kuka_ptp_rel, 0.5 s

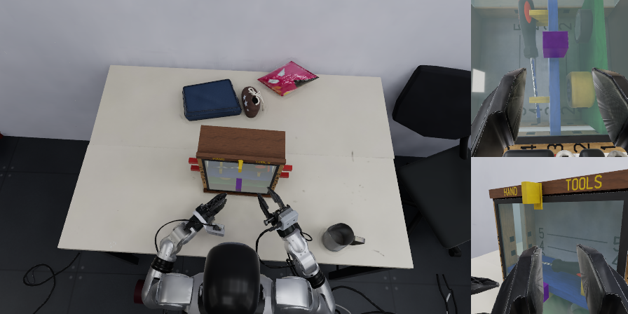R joints -3 -34 3 -52 41 13 1, 264 -83 237, 80 52 28, 54 -84 1, 29. L joints -7 28 -4 -30 55 -24 -19, 276 38 135, 70 -71 0, 0 0 -100, 51. Camera -18 10 1096, 42 -1 -91, 3 -100 2

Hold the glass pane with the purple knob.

R: PTP_REL {A1 -6.29, A2 6.20, A3 11.21, A4 6.39, A5 -10.06, A6 -6.70, A7 -4.09}
R: GRIP(28.4)
L: GRIP(50.4)
